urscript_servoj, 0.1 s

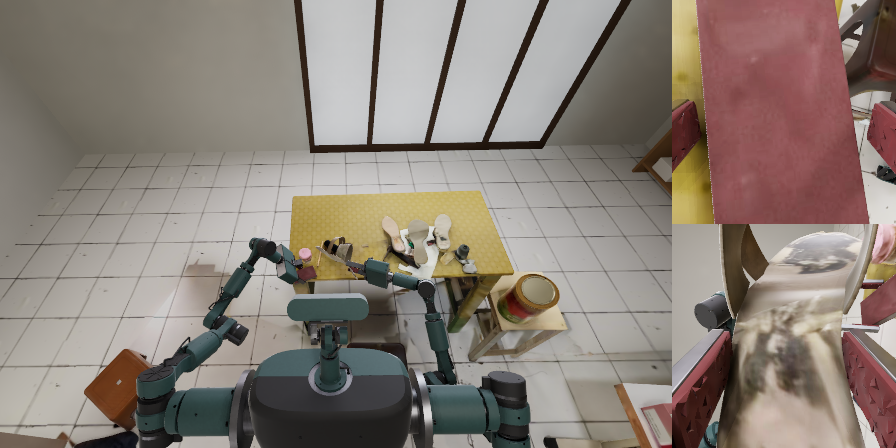R joints 152 -105 81 85 59 -65 -154, 494 -62 188, 36 93 -8, 13 -14 -98, 44. L joints -159 -98 118 -62 -38 85 44, 561 145 19, 3 -50 -87, -97 -24 10, 69. Camera -114 -27 1198, 63 1 -78, 0 -100 -2
servoj([2.6498, -1.8341, 1.4155, 1.4817, 1.0383, -1.1343, -2.6853]) # right
rq_move(126) # right
servoj([-2.7821, -1.7058, 2.0594, -1.0903, -0.6555, 1.4837, 0.7690]) # left
rq_move(49) # left

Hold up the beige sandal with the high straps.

servoj([2.6500, -1.8368, 1.4116, 1.4843, 1.0368, -1.1349, -2.6854]) # right
rq_move(255) # right
rq_move(50) # left
